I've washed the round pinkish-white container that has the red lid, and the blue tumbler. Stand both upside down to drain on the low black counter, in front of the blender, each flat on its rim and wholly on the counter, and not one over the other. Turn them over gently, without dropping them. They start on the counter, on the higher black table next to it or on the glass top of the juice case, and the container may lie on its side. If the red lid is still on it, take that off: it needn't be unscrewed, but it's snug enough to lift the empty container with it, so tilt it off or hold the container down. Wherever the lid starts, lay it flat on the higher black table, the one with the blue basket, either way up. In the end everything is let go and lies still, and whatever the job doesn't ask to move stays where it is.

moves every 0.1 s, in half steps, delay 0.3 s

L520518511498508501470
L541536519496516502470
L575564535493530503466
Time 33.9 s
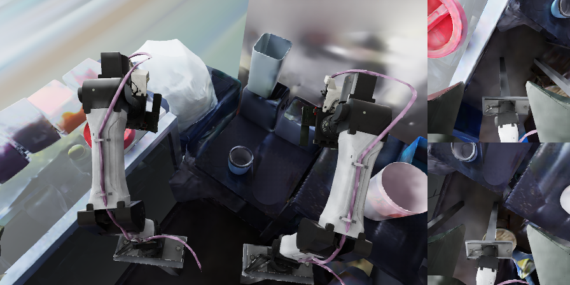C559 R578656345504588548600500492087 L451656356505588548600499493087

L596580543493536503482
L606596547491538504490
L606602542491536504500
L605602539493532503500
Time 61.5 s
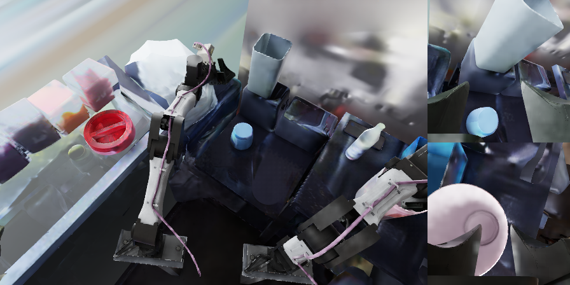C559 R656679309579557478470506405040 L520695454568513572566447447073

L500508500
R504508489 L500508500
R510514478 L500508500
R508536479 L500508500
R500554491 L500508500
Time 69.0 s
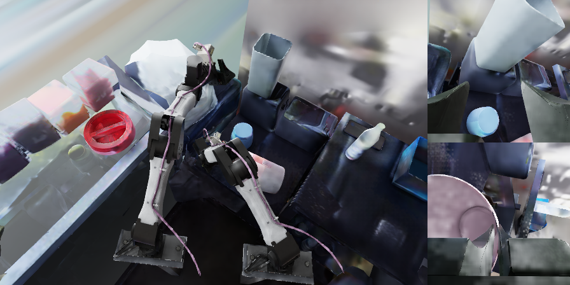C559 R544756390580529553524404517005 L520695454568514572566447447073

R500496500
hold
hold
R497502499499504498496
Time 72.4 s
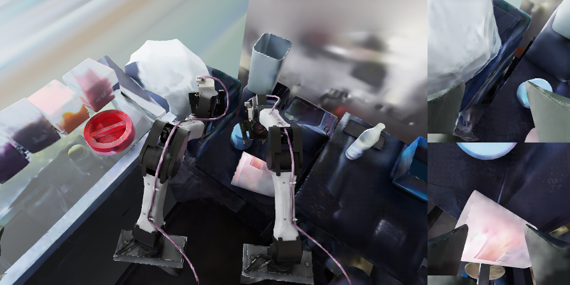C559 R554753403489597522598506521079 L501714426503538593600492500085

R513530466500516614500 L473646330492480576500
R509516472506516602500 L471620331498490569500
R504502481508514591500 L472604333501496565500
R485480496511508565500 L469588341500502559500
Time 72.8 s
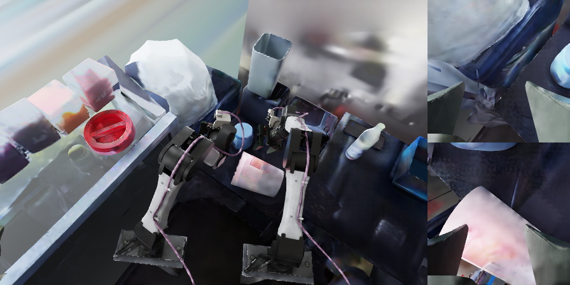C559 R563764398449584519586551507079 L502737403480536591596527510085

R474468511516502545500 L472578348500508555500
R467458515515500533500 L477564366502514545500
R471462513513500529500 L486556379506518537500
R472470506508500527500 L498552398504520529500
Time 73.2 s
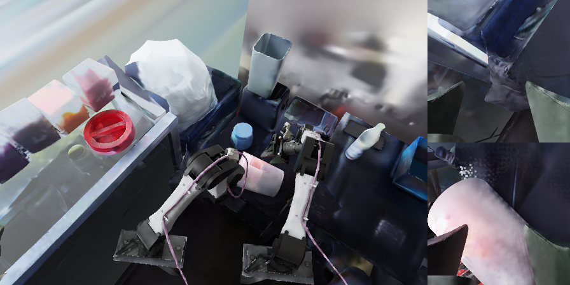C559 R569770393428565523567574498079 L502756378475528593584554507085

R472472506507500525500 L511552412502522523500
R476476506507500521500 L537550431503524512500
R480480504506500517500 L564550447503524503500
R484486503504500514500 L604550467504522494500
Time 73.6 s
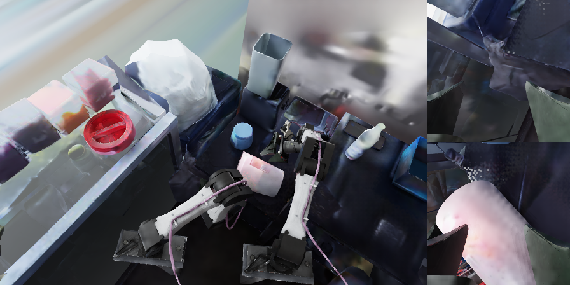C559 R568768394424560525562578502079 L503768358485523596573568495085

R487490501502500510500 L629546480501518488500
R493496499501500506500 L651528496502512484500
R497500497 L663510506502506479500
L641490512502500479500
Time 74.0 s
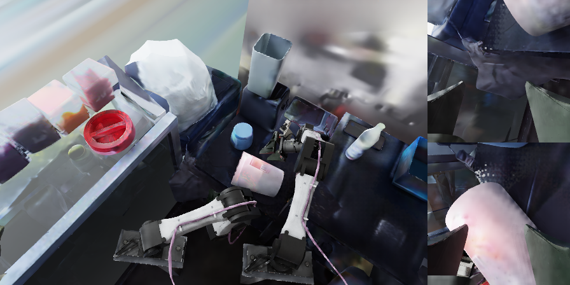C559 R565765395421555527557582503079 L518778352498523597571569485085

L610480512503498481500
L558484503502498486500
L530488498503498488500
L509494491503498492500
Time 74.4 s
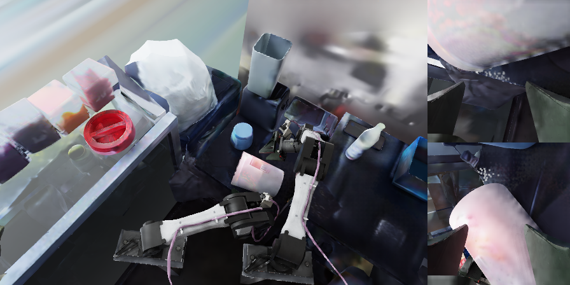C559 R565765395420553527556583504079 L540780354502524597573566483085

L508494492502500495500
L508494492
L507494490
L506494493
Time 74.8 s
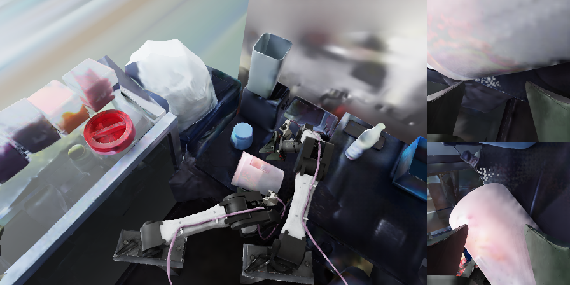C559 R565765395420553527556583504079 L545779355502523597576563484085

L504494494
L502494499
L500494500
L500496500
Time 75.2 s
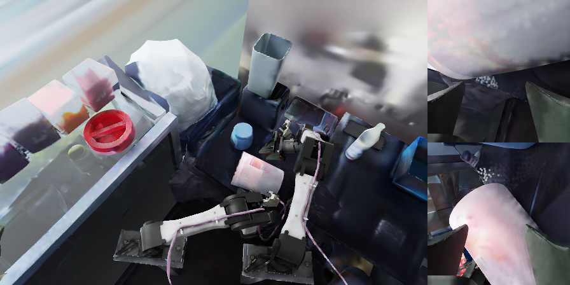C559 R565765395420553527556583504079 L546779354503523597577562483086

L502496499
hold
L503496501
hold
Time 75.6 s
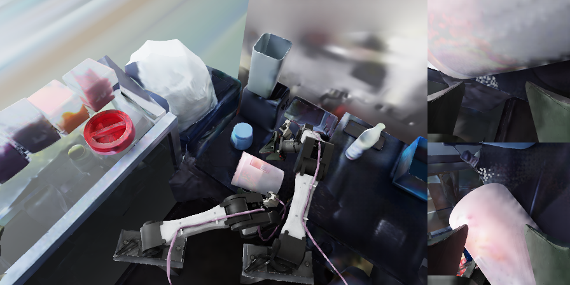C559 R565765395420553527556583504079 L546779354502522597577562484086

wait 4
R494524483500498500500 L519508513501500493500
R489546465501496497500 L536518528501498487500
R485550456497496497500 L539512533502498486500
R483538457491496500500 L516516530499498494500
R483530462488496499500 L500514530498498496500
R482536455483496497500 L505502535499496494500
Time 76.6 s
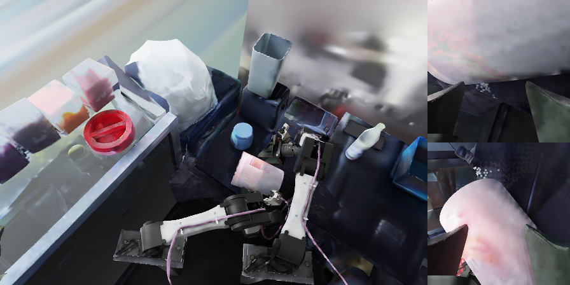C559 R564770391420553526556583504079 L551777356504520598581557485085

R477532449476498491500 L508476538500498485500
R468526444470500487500 L512450541498502475500
R463512442462504480500 L501436537490510467500
R459500442455510472500 L498420534484516459500
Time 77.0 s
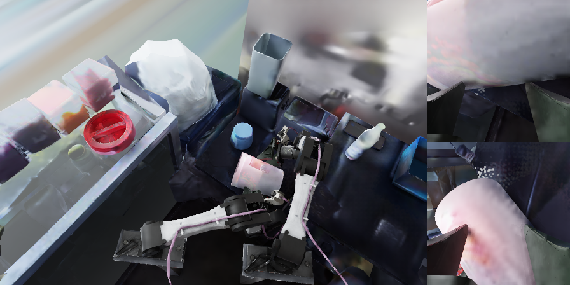C559 R563771391419551528554584505079 L553777356505520598581556485086

R464488448450514466500 L506406537482520449500
R471482449447520465500 L515396539479522444500
R479482448443524466500 L520396539479524444500
R483480446442528469500 L523396538477526443500
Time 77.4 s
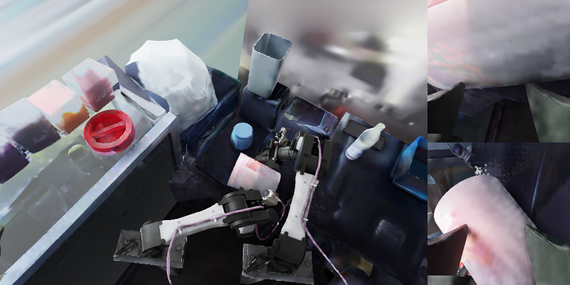C559 R560770388423559527560580498079 L547775354513527595582550474086

R485478446441530471500 L524400540477528444500
R485476446440532474500 L525400541478528446500
R486476449442534478500 L527406545477530449500
R484474455443536480500 L527408547477530449500
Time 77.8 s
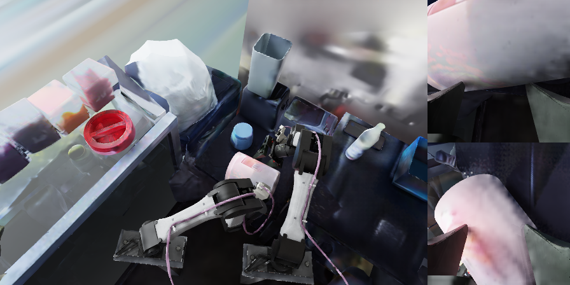C559 R560765386440577522573564476079 L543766354535540585584527453086

R480478456444538481500 L527412551478532451500
R477484458443538484500 L527414556478532451500
R471494458439540486500 L528414562479534453500
R464506455438542488500 L527416565480536454500
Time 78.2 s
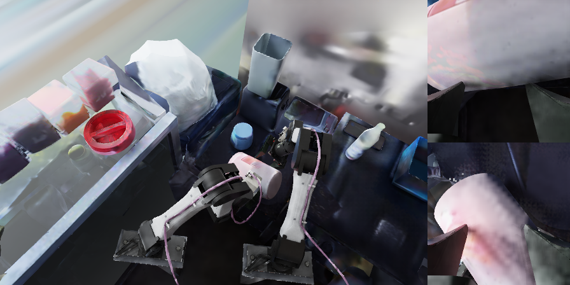C559 R562763383453587515576548456079 L541762354552548571578508438086

R455512463439544492500 L522420573480536456500
R449512470440546494500 L523420577481538458500
R449514479445546494500 L524434579480542461500
R447512489447546493500 L522442584483544462500
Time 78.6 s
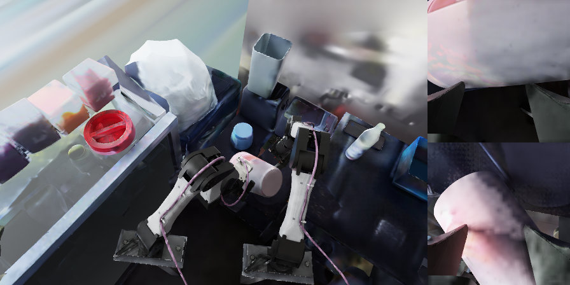C559 R565762382467594502571526435079 L539760358568553551567483427086

R441516496452548495500 L519454586486546464500
R434518499458548499500 L514474581488548468500
R434522503466548502500 L511494574490550472500
R435528507471548504500 L505510566493550475500
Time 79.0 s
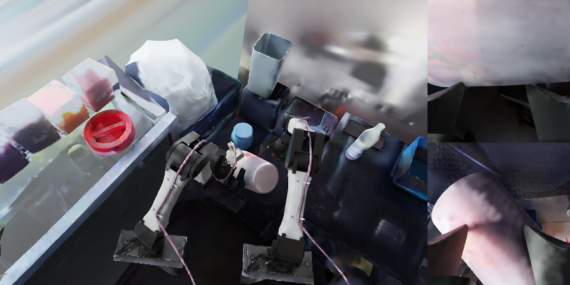C559 R566763383475596487557504418079 L535760364580554525552458426086

R442534508479546507500 L505524561498548477500
R449538509484546507500 L506534552501548478500
R451530509491542509500 L511534543507544477500
R459522512494540507500 L519530542514542476500
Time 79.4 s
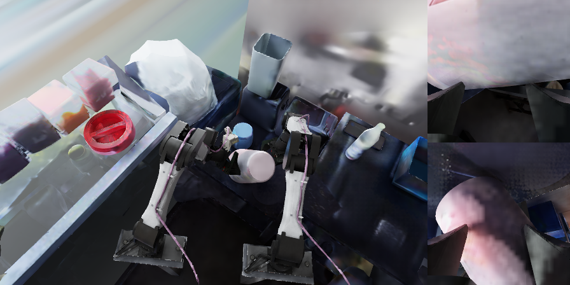C559 R567766386478596482536491407079 L533761376587549502535441427086

R464504512497534508500 L521520532515536474500
R467486519501530508500 L521514532516532473500
R469478523506524508500 L522506530516524473500
R469470525508518508500 L525500526517518475500
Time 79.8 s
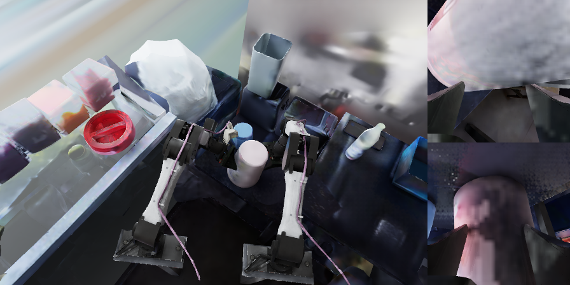C559 R566773388477596484518488402079 L532767383587546483520435427086

R479470522506514504500 L517498519514512478500
R488470518503510503500 L505502511509506485500
R503464516503506503500 L489500505505504487500
R516460517505506502500 L477496502501504488500
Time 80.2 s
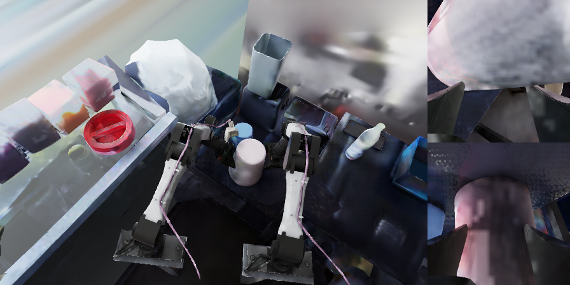C559 R567775389476596488508489401080 L532769387587542476510437423086

R517460519505504502500 L480496500501504488500
R514462527509504500500 L486498508503502488500
R513464529511502500500 L492498508501500488500
R512466532511502500500 L495498504499500487500
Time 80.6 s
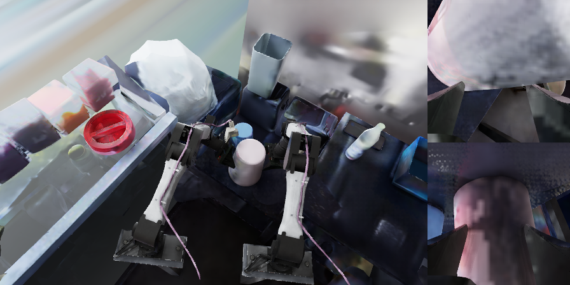C559 R566774388476596486507487401080 L531769387587542474507438422086

R512464532511502500500 L495500502499500487500
R512466532511502500500 L495500502499500487500
R511472526510502498500 L496502500498500490500
R509476520508502499500 L497504497495500494500
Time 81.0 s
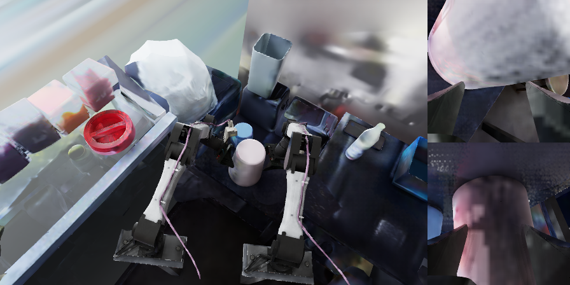C559 R567773388475596485507487401080 L531769388587542475506440420086

R506478517505502498500 L499506494
R503478516505502498500 L502504495
R502480514
R502486510
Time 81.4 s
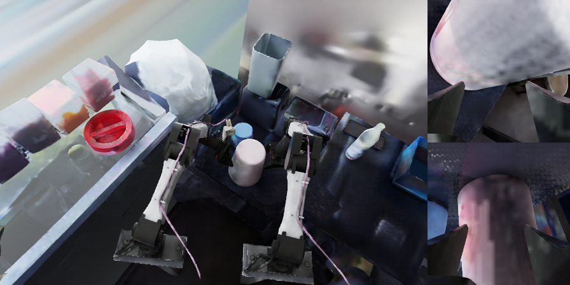C559 R568772389475596487506488401080 L530768388589538475504439421086

R499496503
R499504498
R498506496
R498506496
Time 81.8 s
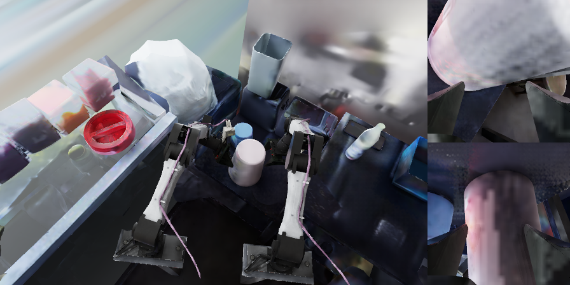C559 R568769391475596490506492401079 L530769388589537474503439421086

R498506496
R498506496
R498506496
R498506496
R500506496
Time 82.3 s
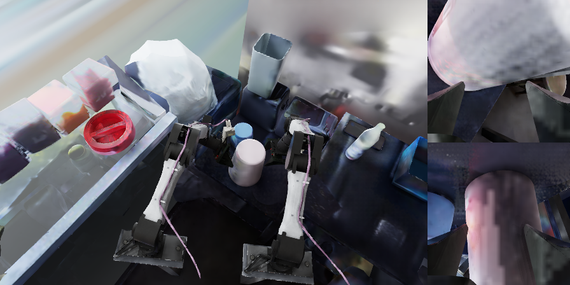C559 R568769391475596490505491401079 L530769388589537474503439421086

R500504496
R505490498501488493500 L493486499505500506500
R510476498505476487500 L488470497508500514500
R525444498509460476500 L474434492520502524500
R537412499511446466500 L467390499531506530500
R548390490512442462500 L461352511544510531500
R557388477508444464500 L454344514551512530500
R566398455501454469500 L446356507549510526500
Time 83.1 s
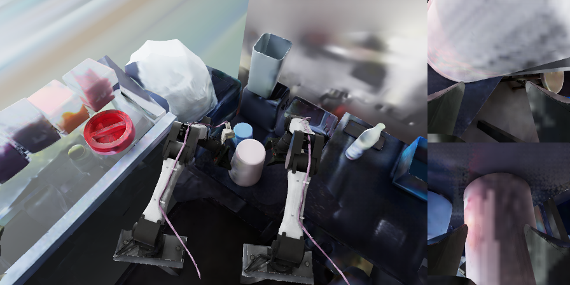C559 R570766391481598490513493401079 L527767384586544474508438422086

R570410440497462473500 L438370499545510526500
R570416427495472478500 L433380497540508521494
R576414420494480483500 L428380501539504518494
R575412414494486487500 L420380507535500515491
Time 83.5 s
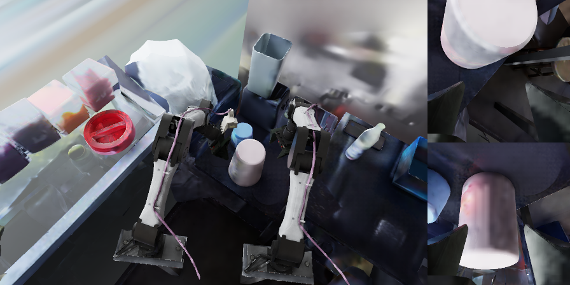C559 R576746390499600495535496407079 L521742386578559481511458410086

R570412412496488491500 L417382506533498514494
R561416407497490493500 L413388506529496511491
R557420402498492495500 L410394505526494508494
R551422398498494495500 L405400507522490505492
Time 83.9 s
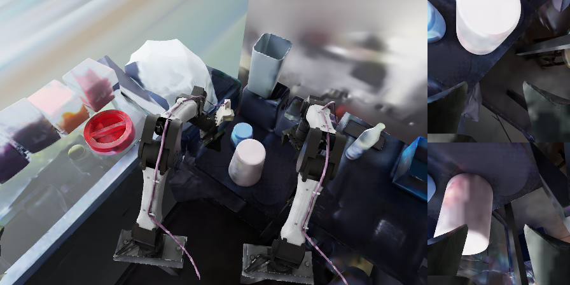C559 R588730377506600495541493409079 L510719386573568491513474404075

R548424396498494496500 L403400513524486505495
R545424395500494496500 L398400517523482503491
R542426394502494495500 L395400514521480502494
R538426393504492494500 L389408510517476499491
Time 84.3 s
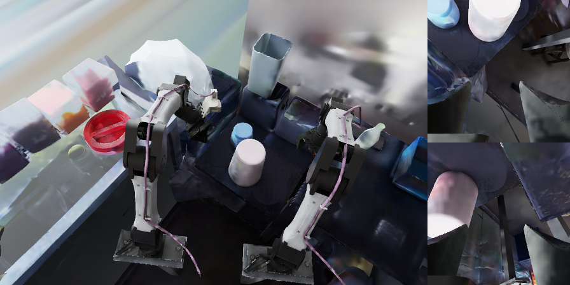C559 R596715362508600497540494409079 L495706386571570500520480404065

R535428392503490492500 L385418507516474497494
R533430391503490492500 L383426502513472494500
R531432392504488489500 L384428499512470492500
R529434393505488487500 L380434496514468492500
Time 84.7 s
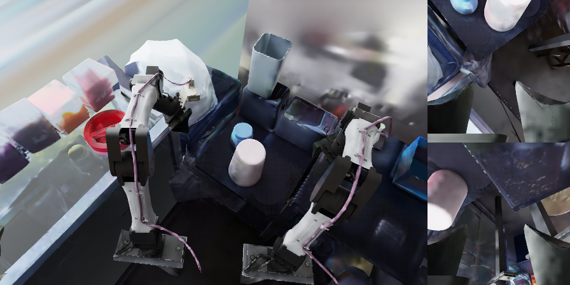C559 R603700346511599502539497408079 L476695388570570513535483408054

R527434394504486485500 L377438494516466491500
R524436393505486482500 L372444489517466490500
R525438395504486481500 L372448487518466492500
R523442395504488479500 L370450483523466492500
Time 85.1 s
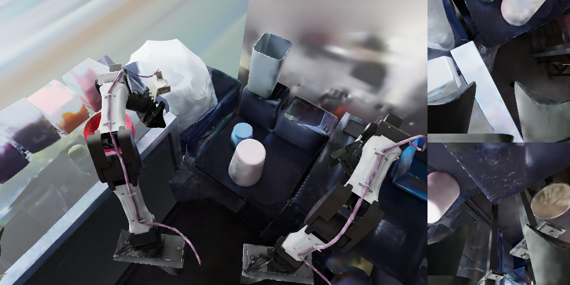C559 R608688331518598508538500408079 L457689388569568526550481416054

R521442399505490478500 L369454482528466494500
R518450409505492478500 L378458478530472498500
R517454420505492478500 L388460480534476502500
R512470444503490483500 L421464485531484506500
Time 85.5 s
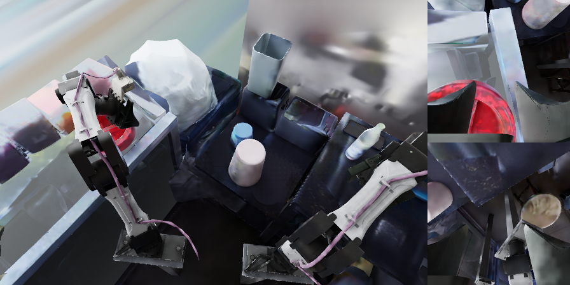C559 R613675314532594514538501407079 L433686386564563544568482429054

R512480464501490488500 L448466486527490506500
R510494487500488496500 L484472488517498503500
R508502499500490500500 L500478491512502501500
R506502504501490502500 L508482492510502502500
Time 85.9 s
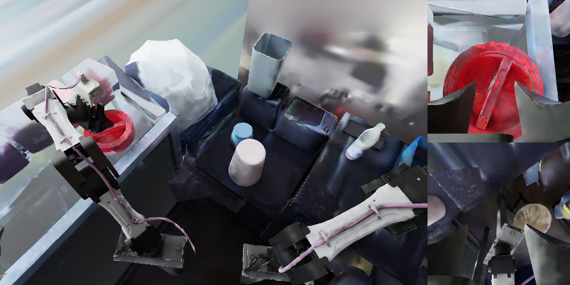C559 R616666299546587517535499406079 L412683383554556563579491440054

R506504504501494502500 L508482492508502503500
R506502504501494502500 L507484490507502501500
R506502504 L509484490505502502500
R506502504 L507486490
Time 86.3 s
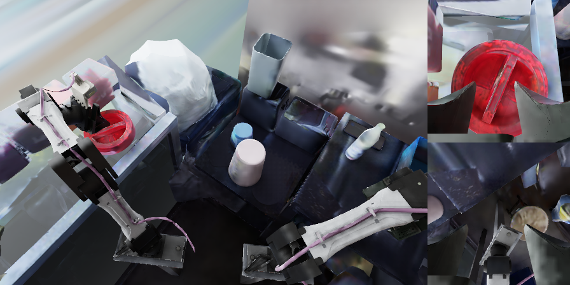C559 R616666298546587518537499407079 L411682383554554564579493439054

R506502504 L506490493
R505502502 L503498497
R503500503 L501504497
L501504497
